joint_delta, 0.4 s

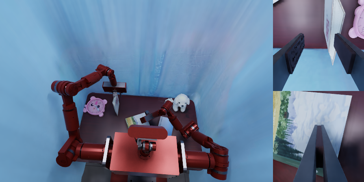R joints -56 99 49 -100 25 106 23, 346 -7 70, 18 37 -91, 56 -80 -21, 0. L joints -53 87 66 -82 18 -60 -25, 454 216 241, 9 -3 -100, 0 100 -3, 43. Camera -140 38 1222, 55 3 -83, 7 -100 1

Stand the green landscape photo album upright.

R476459620468557609490500 L500500500500500500500499
